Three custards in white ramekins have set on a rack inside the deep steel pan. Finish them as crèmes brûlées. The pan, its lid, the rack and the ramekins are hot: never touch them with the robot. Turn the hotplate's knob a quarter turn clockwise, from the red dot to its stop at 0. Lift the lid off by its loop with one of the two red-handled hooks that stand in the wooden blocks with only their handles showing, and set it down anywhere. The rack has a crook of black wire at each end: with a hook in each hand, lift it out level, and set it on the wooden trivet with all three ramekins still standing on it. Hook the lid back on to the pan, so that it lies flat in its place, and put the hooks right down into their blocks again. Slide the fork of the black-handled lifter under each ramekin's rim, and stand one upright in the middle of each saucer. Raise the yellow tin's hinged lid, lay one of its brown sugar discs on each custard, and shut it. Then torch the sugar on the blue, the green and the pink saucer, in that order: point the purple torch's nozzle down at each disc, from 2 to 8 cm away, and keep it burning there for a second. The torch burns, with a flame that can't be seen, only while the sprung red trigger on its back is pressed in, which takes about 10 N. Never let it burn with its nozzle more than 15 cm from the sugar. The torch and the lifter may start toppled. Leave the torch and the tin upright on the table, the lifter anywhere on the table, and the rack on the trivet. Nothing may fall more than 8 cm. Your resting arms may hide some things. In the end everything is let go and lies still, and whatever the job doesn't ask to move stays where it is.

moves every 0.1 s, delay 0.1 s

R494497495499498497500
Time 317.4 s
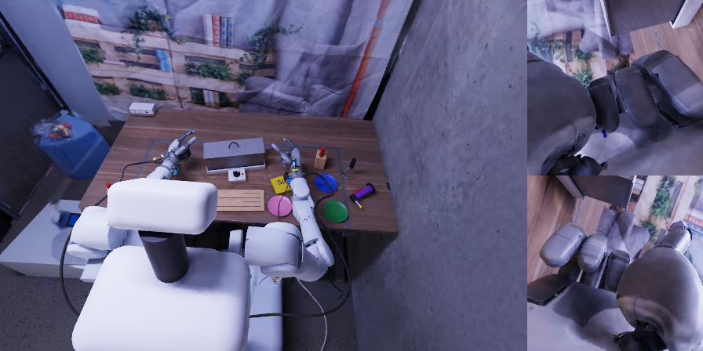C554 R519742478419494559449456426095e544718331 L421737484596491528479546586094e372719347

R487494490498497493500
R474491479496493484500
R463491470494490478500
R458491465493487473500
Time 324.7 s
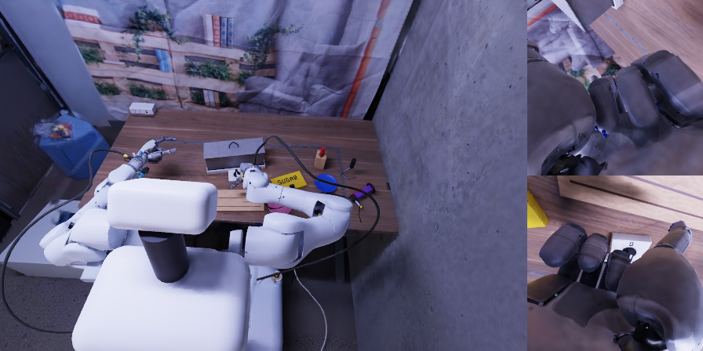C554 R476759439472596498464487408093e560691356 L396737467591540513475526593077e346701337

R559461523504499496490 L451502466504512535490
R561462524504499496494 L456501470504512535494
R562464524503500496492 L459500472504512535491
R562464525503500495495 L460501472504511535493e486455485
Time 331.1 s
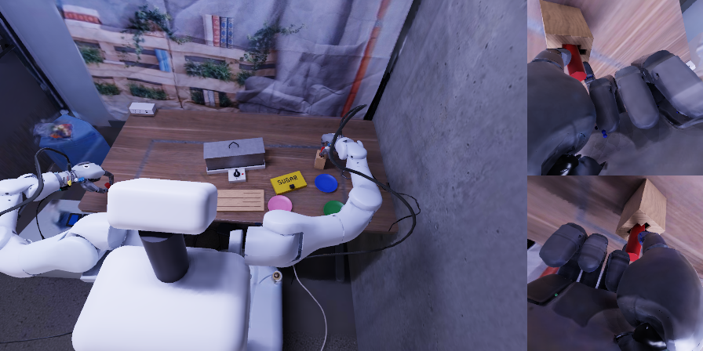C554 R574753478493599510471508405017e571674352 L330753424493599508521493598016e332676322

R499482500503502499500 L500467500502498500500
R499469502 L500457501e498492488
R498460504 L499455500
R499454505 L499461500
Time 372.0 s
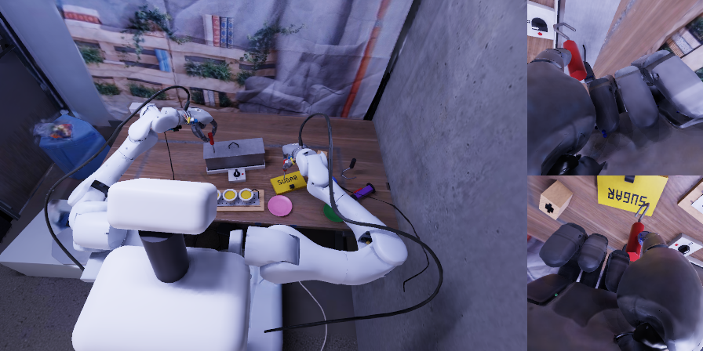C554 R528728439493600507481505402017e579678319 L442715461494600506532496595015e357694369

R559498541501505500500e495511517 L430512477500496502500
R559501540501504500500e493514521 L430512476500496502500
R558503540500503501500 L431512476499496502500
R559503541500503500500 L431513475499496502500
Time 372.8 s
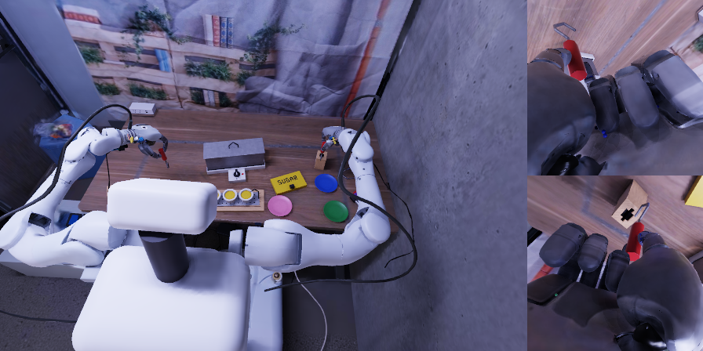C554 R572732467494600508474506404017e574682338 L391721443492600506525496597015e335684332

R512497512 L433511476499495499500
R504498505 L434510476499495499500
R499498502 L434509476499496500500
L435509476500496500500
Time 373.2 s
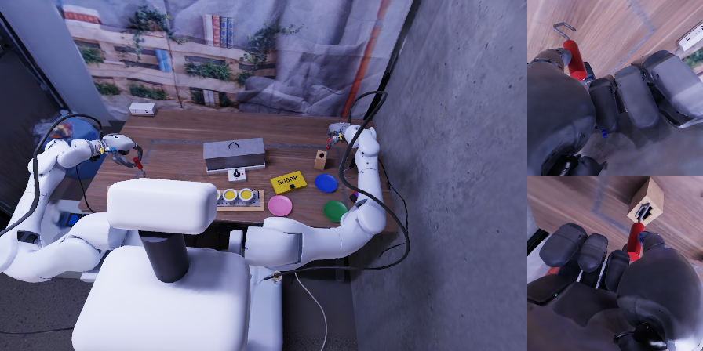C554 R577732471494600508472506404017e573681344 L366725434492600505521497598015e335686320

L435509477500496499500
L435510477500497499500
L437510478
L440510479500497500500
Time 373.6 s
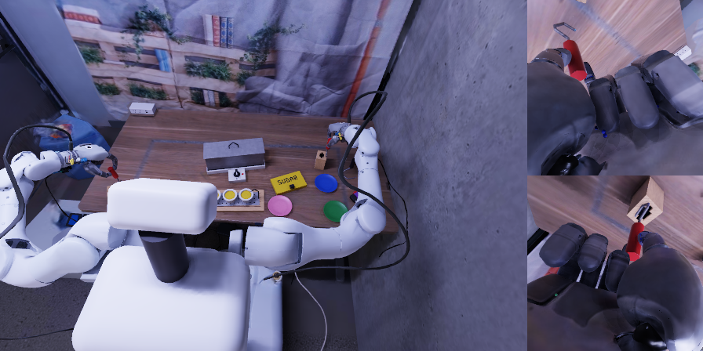C554 R577732471494600508473506404017e573681344 L341729425492600505518497598015e335685316

L455506486
L470501492e494486506
L486498498e495488503
L494500498
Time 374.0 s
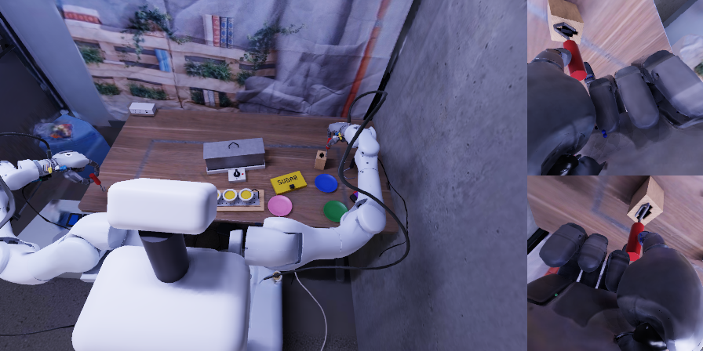C554 R577731472494600508473506404017e573681344 L325731420492600505515496599015e334682318

hold
hold
hold
R499500502500501500500 L504501502
R497500505 L507501505
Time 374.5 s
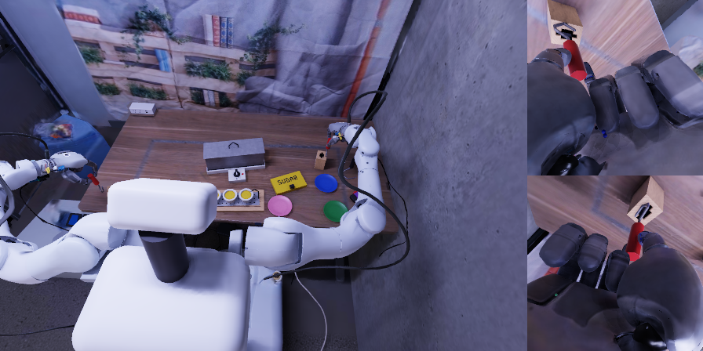C554 R577731472494600508472506404017e573681344 L325731420492600505515497599015e333681318

R493500510500501500500 L512502509500501500500
R491500513499501501500 L515503511
R493500511 L514502510500502500500e498495502
R496500509 L511501508e498494502
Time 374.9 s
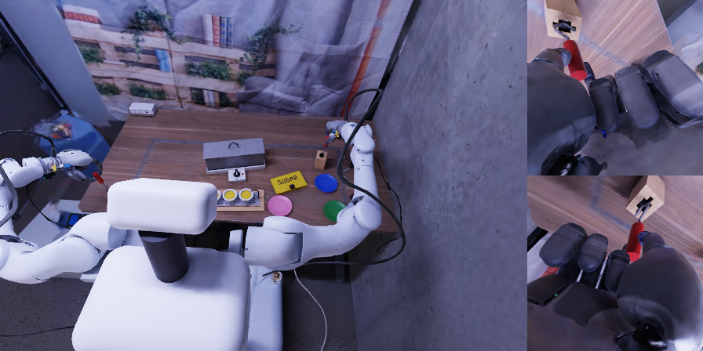C554 R575731476494600508471506404017e571682347 L329732423492600505516497599015e333681318

R499503504 L505505503
R500507501 L503508501
R501512499 L501511500
R501516499 L501513501
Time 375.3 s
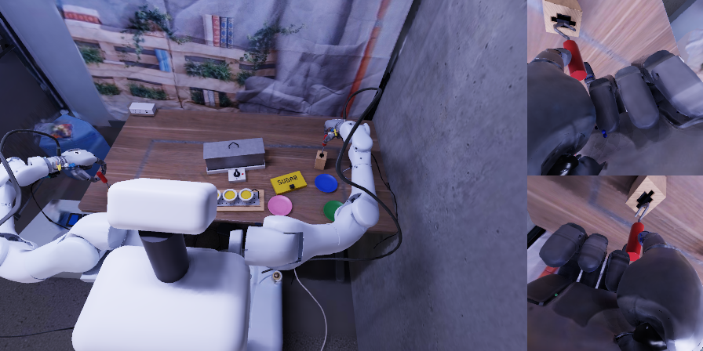C554 R574732478494599508471506405017e570682349 L331734424491600504518497598015e333681319

R500518498 L501514501
R500519497 L501514501
R500520498 L501516501e500500500
R500523498 L501519500e500500500
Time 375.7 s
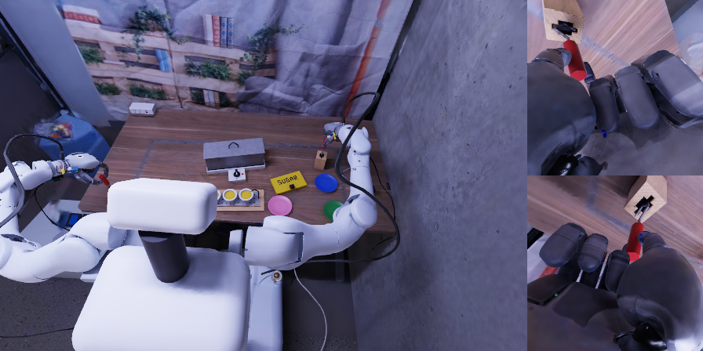C554 R574738478494599508471506405017e569683350 L331740425492600505517497598015e334683319

R500529497 L501526498
R500534497 L501531499
R500531497 L502526500
R500524497 L502519501
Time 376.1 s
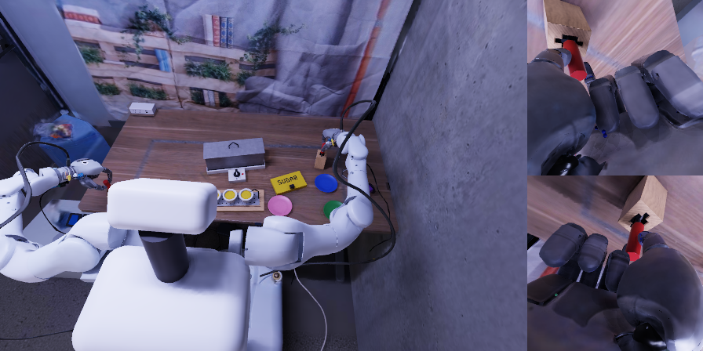C554 R574748478494599508471506405017e567686350 L330750424491600504517497598015e334684320

R501513498 L502509502
R501506498 L502503501e499497501
R501502498 Le498496500
R500502499
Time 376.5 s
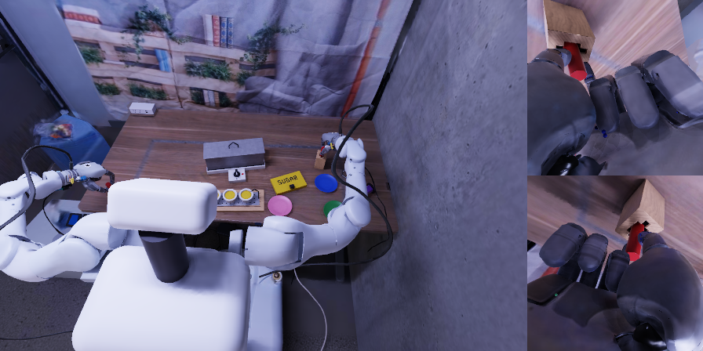C554 R574752477494600508471506405017e566687351 L331753424492600505517497598015e335686321

R500502499
hold
R501501499
R501501499
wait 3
R500501499499501500526 L500500500500500500528
R500501499499501500526 L500500500500500500528
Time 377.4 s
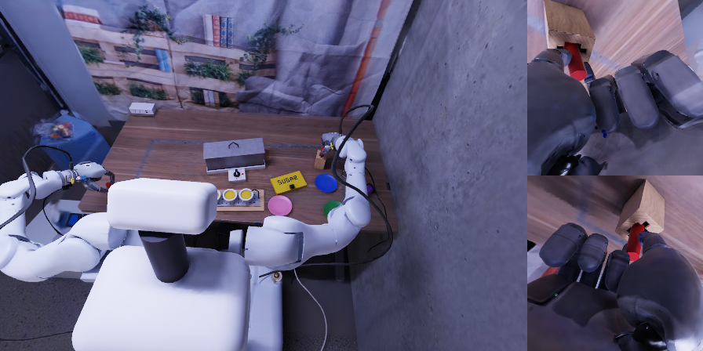C554 R574752477494600507470505405020e566687351 L331753424492600505517497598019e335685321

R499500500500500500515 L500500500500500500515
hold
hold
hold
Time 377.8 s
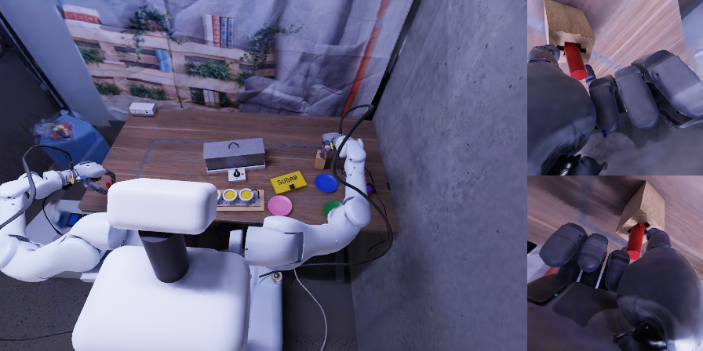C554 R574752477494600507470505405037e566687351 L331753424492600505517497598038e335685320

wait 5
R500494500 L500492500
R500488499 L501485500
R506477497 L500470499
R511469495500501498500 L501460498
R527469489500503496500 L500465499
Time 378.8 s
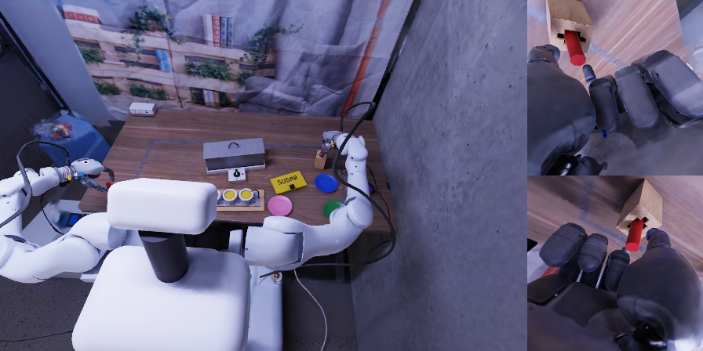C554 R575747476494600507470505405038e568686349 L332745424493600504517497598038e334683319

R537474484499504495500 L499476499
R549488478498506493500 L498490498
R552497477499506492500 L498496499
R551511476498505492500
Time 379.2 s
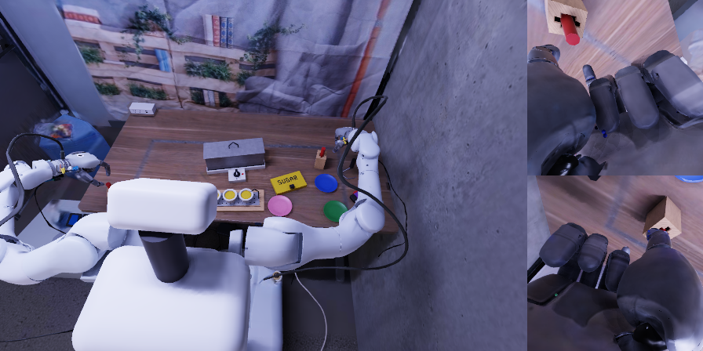C554 R590738470502600506465506406038e572681344 L332737424492600505518497598038e333679317

R549520476498505493500 Le498494499
R537520482498504496500 Le498494499
R526517486498503498500
R512508493
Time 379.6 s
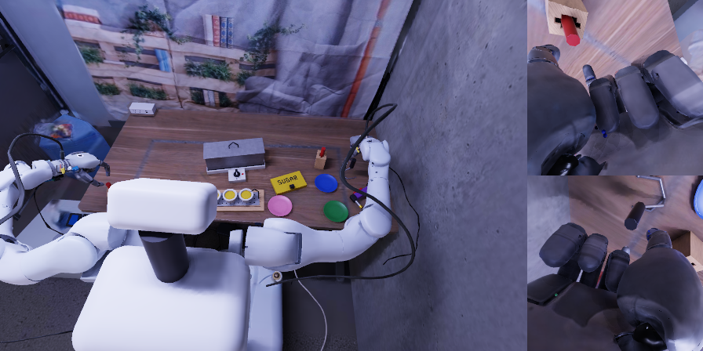C554 R606744463510599504461508408038e575680340 L332737423492600504517497598038e332678317

R505503497
R502502498
R502501499
R502501499
R502501499
R502501499
R502501499
hold
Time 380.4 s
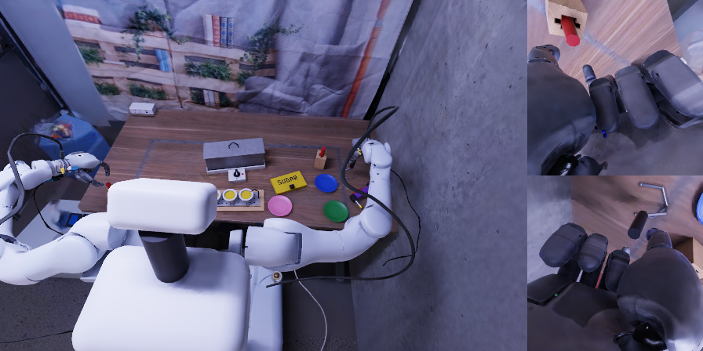C554 R608745461510599503460507409038e575680340 L332737423492600504517497598038e332678317

hold
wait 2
R501503501500502499500
R502506501500505499500
R500515501500506500500
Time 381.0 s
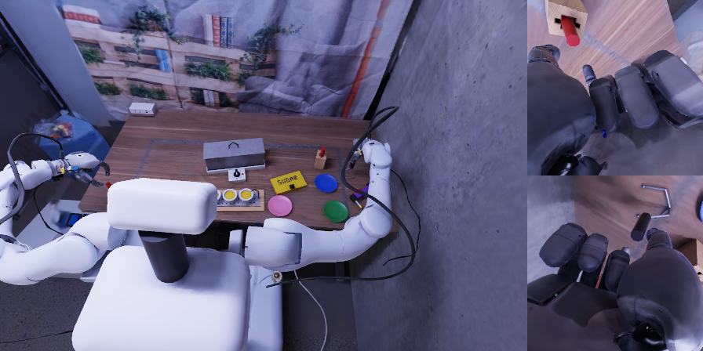C554 R609746461512599503458508410038e574680340 L332737423492600504517497598038e332678317

R499522500500506501500
R500523500500504501500
R500524499
R501518499
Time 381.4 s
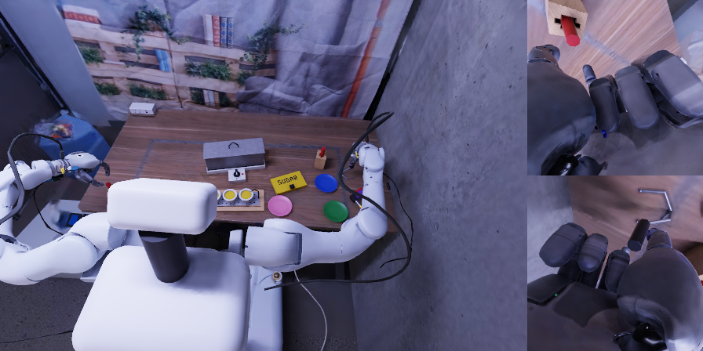C554 R610753462511599503452508413038e573684340 L332737423492600504517497598038e332678317

R500511500
R500504501500501500471
R499501501500501500471
R498500501500500500489
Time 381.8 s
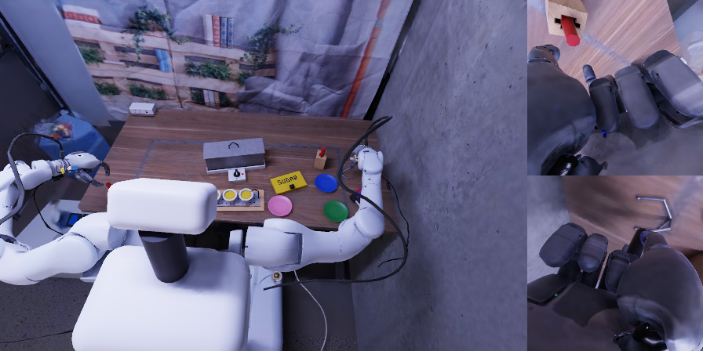C554 R610757461511599502451508413021e572685341 L332737423492600504517497598038e332678317

R497501501500499500494
R498501500500499500494
R498500500500500500494
R499500500500500500504
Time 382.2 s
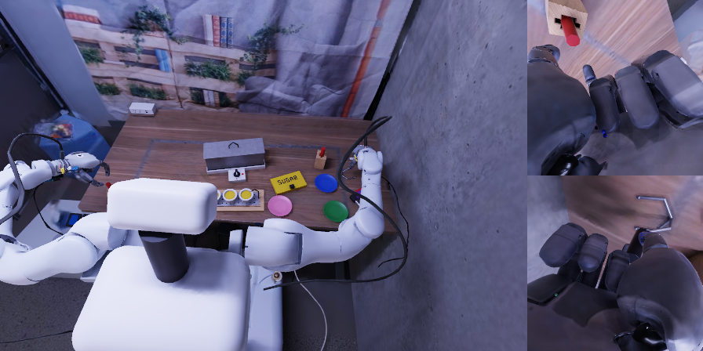C554 R610757462512599502451508413019e572685341 L332737423492600504517497598038e332678317

hold
hold
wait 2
R500500500500500501515
R500500500500500501515
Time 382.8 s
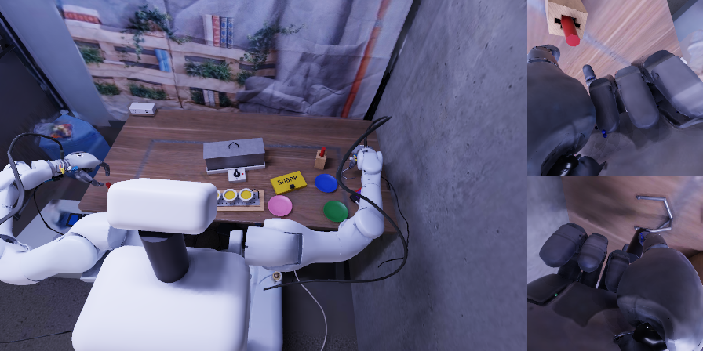C554 R610757462512599502452508413019e572685341 L332737423492600504517497598038e332678317

R500500500500501500508
hold
R498500501
hold
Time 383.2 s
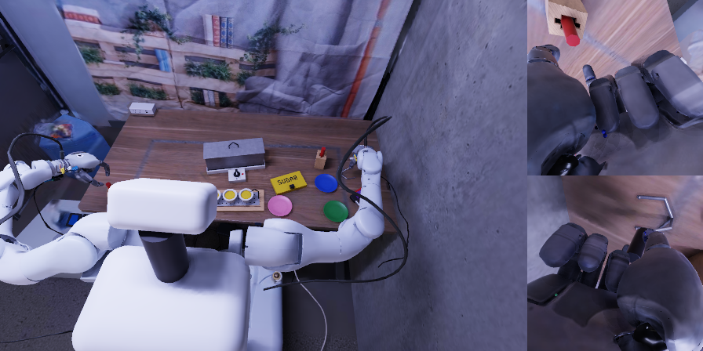C554 R610757462512599502451508413028e572685341 L332737423492600504517497598038e332678317

R499500501
R498500501
R498500501500500500481
R498500501500500500481
R498500501500500500494
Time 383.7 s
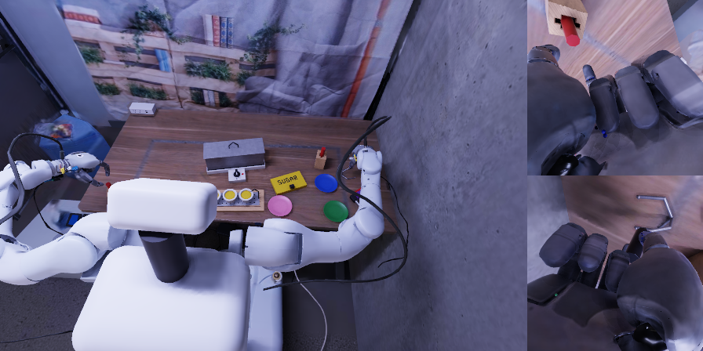C554 R610757462512599502451508413019e572685341 L332737423492600504517497598038e332678317

R498500501500500500494
R499500501500499500494
R499500500500499500504
hold
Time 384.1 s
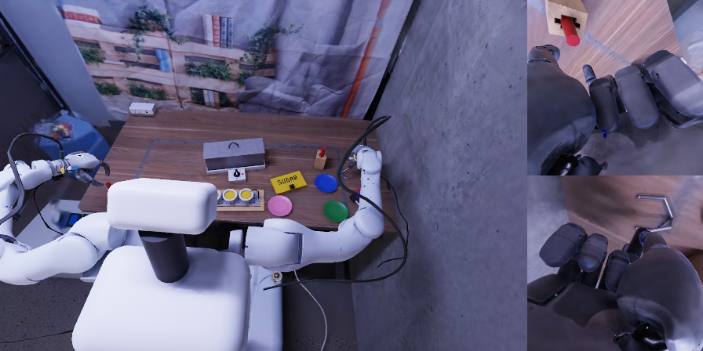C554 R609757462512599502451508413019e572685341 L332737423492600504517497598038e332678317

hold
hold
R499496500
R499491500
R493478498500499501500
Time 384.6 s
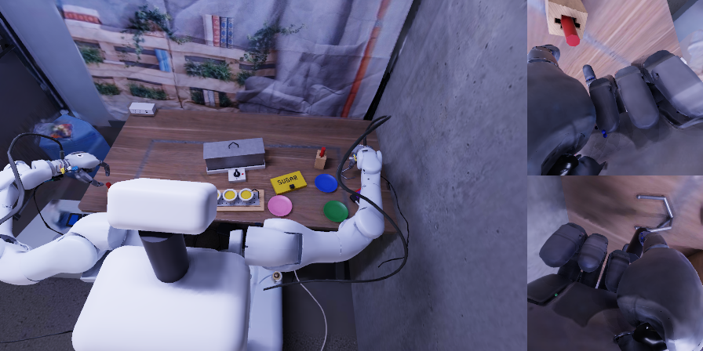C554 R609756462512599502452507413019e572685340 L332737423492600504517497598038e332678317

R487468496501498501500
R474459491501494500500
R463457485500492499500
R457456483500490499500
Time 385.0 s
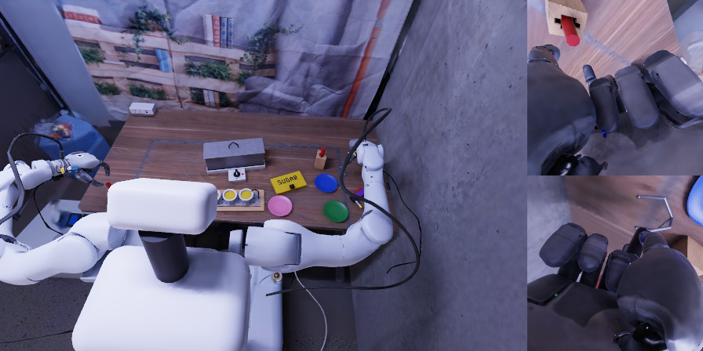C554 R602743459510599503456507411019e576680334 L332737423492600504517497598038e332678317

R455456482500490499500
R454460480500489499500
R452463480500488500500e503495479
R448477478500487500500e499510481
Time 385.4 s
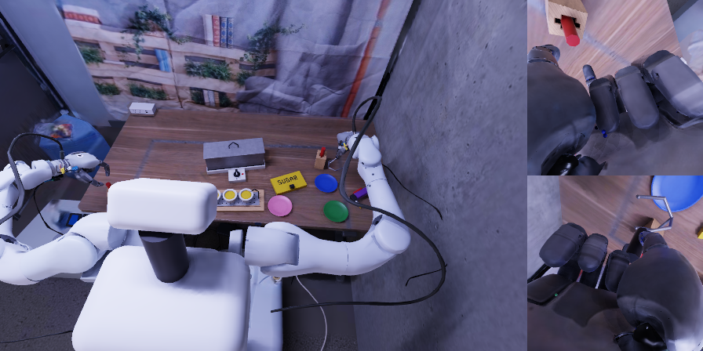C554 R584727452510599504469507405019e580672324 L332737423492600504517497598038e332678317

R443486478501486501500
R440495475500484500500
R439499474500484500500e495520486
R438501473500484500500e494525490
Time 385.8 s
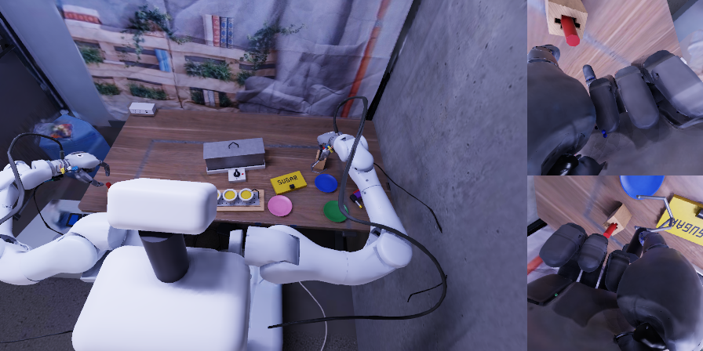C554 R561722443510599506489507401019e580674317 L332737423492600505517497598038e332678317

R436499475500484501500
R438497476500483501500
R438499475500483500500
R439500475500484500500e496512501
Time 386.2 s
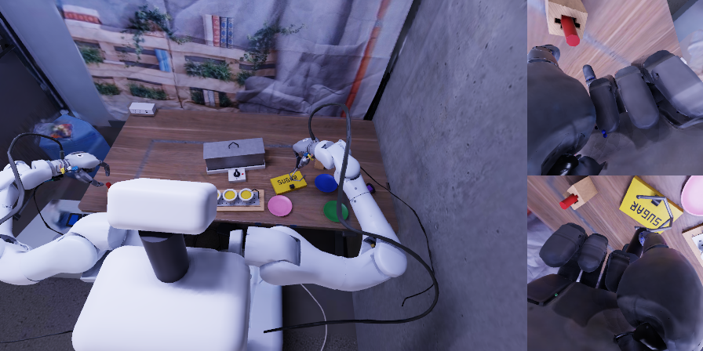C554 R537722433508599508512507401019e578680315 L332737423492600505517497598038e332678317

R437501474500483500500e496513505
R436499476500483501500
R437498476500483501500
R437499475500483500500
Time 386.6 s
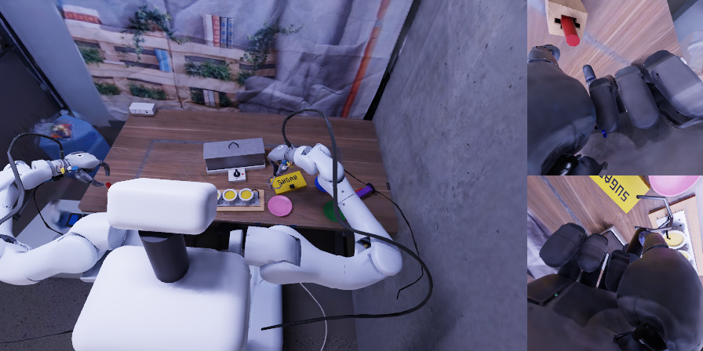C554 R512722423505599509534507406019e577683317 L332737423492600505517497598038e332678317

R436499475500483500500
R436498475500483500500e492513527
R437498476501483500500e487518531
R436499476501483501500
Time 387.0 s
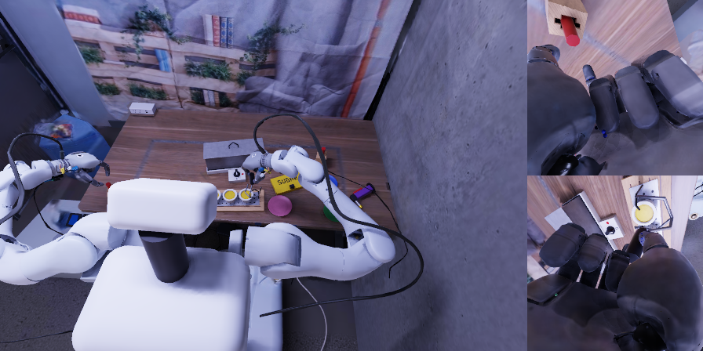C554 R488723414503600509554506416019e575686326 L332737423492600505517497598038e332678317

R437500476500483501500
R451515481500485501500
R464529486500487500500
R483548492499491500500
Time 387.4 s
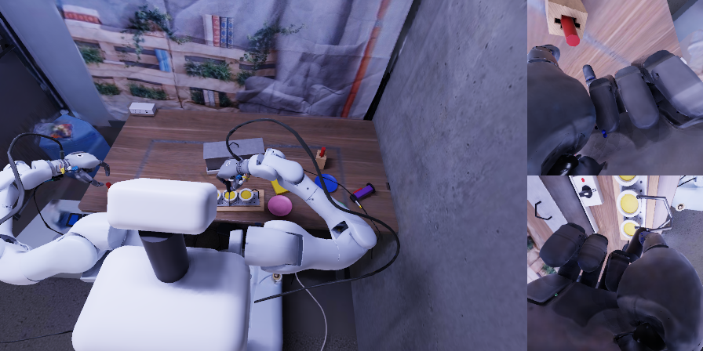C554 R467726406501599511571507430019e569694335 L332737423492600505517497598038e332678317

R493556496499493501500
R500549497498496500500
R500535496497498500500
R499516499
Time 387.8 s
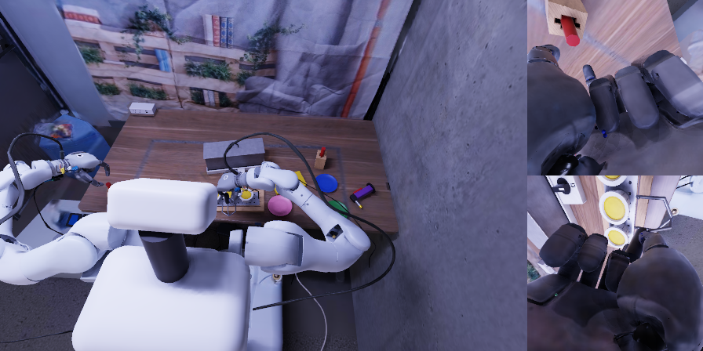C554 R464744405500599511577507436019e566699334 L332737423492600505517497598038e332678317

R500507499
hold
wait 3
R499501505501501499500
R499503510503503498500
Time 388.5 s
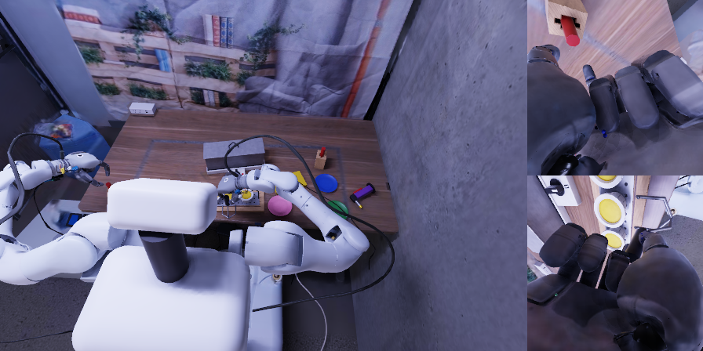C554 R464747405500599510577507436019e565700334 L332737423492600505517497598038e332678317

R499503517503504498500
R498502521502504498500
R498501524
R499499525
